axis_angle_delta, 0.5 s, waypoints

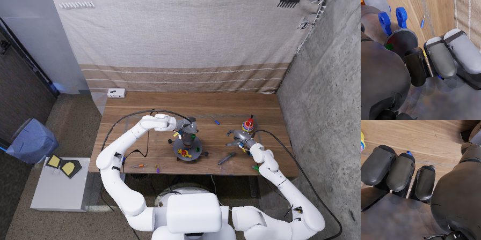R 491 -257 209, 8 45 -89, -96 28 5, 58, tips -56 -131 234, -55 -198 235, -22 -142 136, 2 -144 130, 17 -149 127. L 515 7 289, 46 19 -87, 39 -92 0, 73, tips -82 128 215, -82 213 216, -40 150 120, -16 154 117, 1 158 112. Camera -108 40 1402, 54 1 -84, -1 -100 -2

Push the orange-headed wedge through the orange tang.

right position: 0.0 0.0 0.0; rotation: 0.85 -0.49 -0.22 0.5; gripper: 6.0; thumb: 0.0 0.0 0.0; index: 0.0 0.1 0.0; ring: 0.0 0.0 0.0
left position: -1.3 -0.5 2.4; rotation: -0.63 0.78 0.04 0.3; gripper: 7.7; thumb: 0.0 -0.1 0.0; index: -0.1 0.1 0.0; little: 0.0 0.0 0.0
